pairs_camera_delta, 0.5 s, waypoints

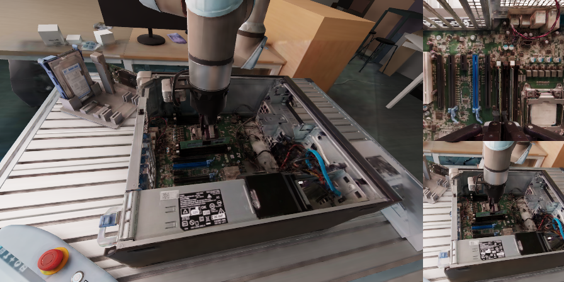R -15 -3 440, -7 65 75, -19 -75 63, 2. Camera 410, 13 -65 -75

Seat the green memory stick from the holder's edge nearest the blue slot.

position x=+0 y=+9 z=+7 rotation rx=-0.1 ry=+0.5 rz=+0.4 grip=-2
